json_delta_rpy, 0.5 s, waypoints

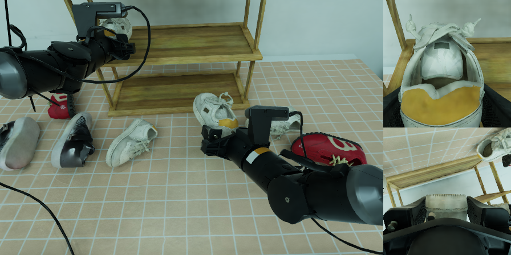R 329 -81 134, 85 37 -37, -26 91 32, 60. L 533 172 243, 96 -2 -29, -2 -100 -1, 60. Camera 6 -25 496, 68 1 -73, -1 -100 -2

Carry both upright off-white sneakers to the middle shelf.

{"right": {"position": {"x": 23.2, "y": 50.3, "z": 89.8}, "rotation": {"roll": -5.1, "pitch": 5.2, "yaw": 13.3}, "grip": 0.20}, "left": {"position": {"x": 50.9, "y": 2.6, "z": -31.8}, "rotation": {"roll": 0.1, "pitch": 2.8, "yaw": 0.0}, "grip": 0.19}}
